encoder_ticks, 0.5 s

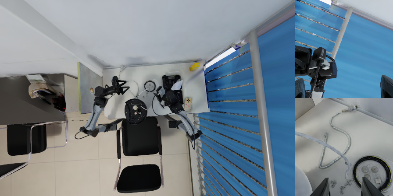R joints 29 83 76 -28 -20 -1, 345 -142 291, 51 68 -53, 71 -68 -19, 31. L joints -24 98 94 3 49 -112, 395 86 429, 29 -96 -1, 38 10 92, 76. Camera 249 -73 1207, 5 1 -100, -4 -100 -1
2378,2987,2912,1731,1817,2039,31,1778,3164,3119,2077,2609,772,76

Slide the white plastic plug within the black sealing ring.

2273,3023,2795,1890,1679,1860,32,1778,3164,3119,2077,2609,772,76
